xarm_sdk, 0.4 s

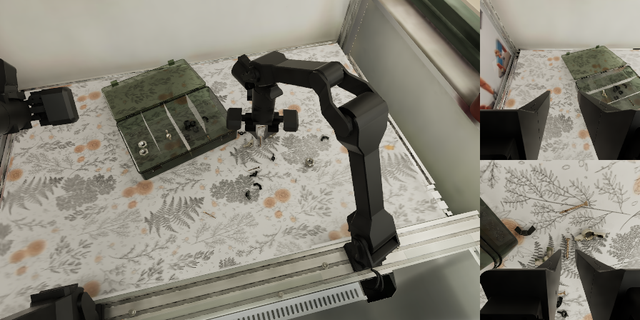R 372 -166 28, -1 0 -100, -28 -96 0, 17. L 352 300 282, 74 -1 -67, -2 -100 -1, 35. Camera -119 7 716, 52 -12 -84, -23 -97 0
right.set_servo_cartesian([372.1, -165.8, 27.7, 179.8, 0.3, -16.1])
right.set_gripper_position(169)
left.set_servo_cartesian([352.2, 299.5, 281.9, -179.0, -48.1, -2.0])
left.set_gripper_position(349)

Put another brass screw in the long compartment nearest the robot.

right.set_servo_cartesian([371.6, -165.7, 13.4, 179.8, 0.2, -15.8])
right.set_gripper_position(168)
left.set_servo_cartesian([352.3, 299.5, 281.7, -179.0, -48.0, -2.0])
left.set_gripper_position(347)
